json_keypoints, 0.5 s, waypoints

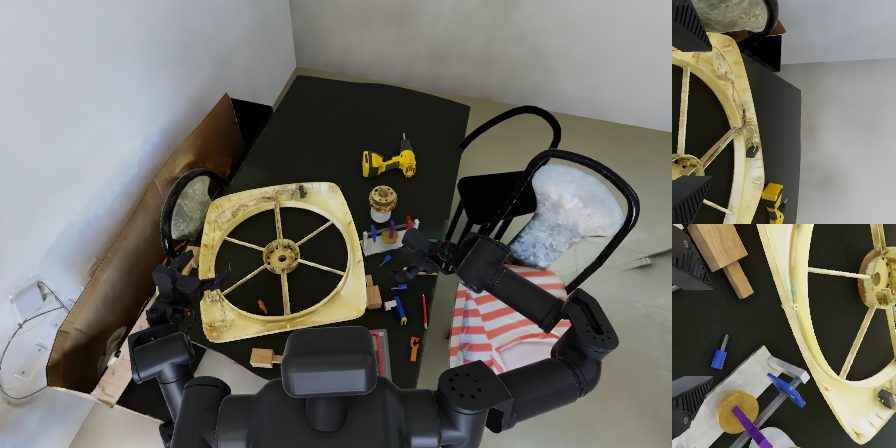R 489 -224 101, 36 47 -81, 88 -46 13, 81. L 481 329 220, 92 -28 -27, -29 -96 2, 108. Camera -105 -22 1185, 57 -1 -82, -4 -100 -2
{"right": {"points": [445.3, -280.0, 198.1, 444.2, -200.7, 94.8, 533.0, -247.0, 107.7]}, "left": {"points": [370.8, 362.9, 252.5, 462.6, 267.6, 221.3, 499.6, 389.9, 218.6]}}

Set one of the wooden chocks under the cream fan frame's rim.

{"right": {"points": [418.4, -218.0, 192.6, 365.4, -180.4, 79.5, 467.2, -171.8, 80.8]}}
